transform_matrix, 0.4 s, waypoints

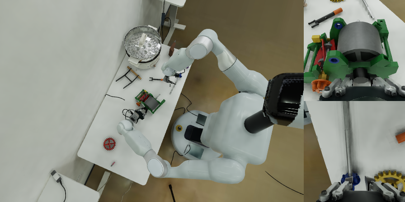R 395 -352 60, -21 -30 -93, 97 -21 -15, 25. L 527 15 51, -22 -67 -71, -93 37 -7, 28. Camera 390 213 1336, 9 -21 -97, -93 -37 0
right matrix: 0.152 0.966 -0.208 0.395 0.930 -0.211 -0.300 -0.352 -0.334 -0.148 -0.931 0.060; gripper: 0.025
left matrix: -0.309 -0.926 -0.218 0.527 -0.640 0.372 -0.672 0.015 0.704 -0.068 -0.707 0.051; gripper: 0.028

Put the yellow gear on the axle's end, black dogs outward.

right matrix: 0.366 0.925 -0.099 0.454 0.894 -0.379 -0.238 -0.400 -0.258 -0.002 -0.966 0.083; gripper: 0.026
left matrix: -0.309 -0.926 -0.218 0.527 -0.640 0.372 -0.673 0.015 0.704 -0.069 -0.707 0.051; gripper: 0.000
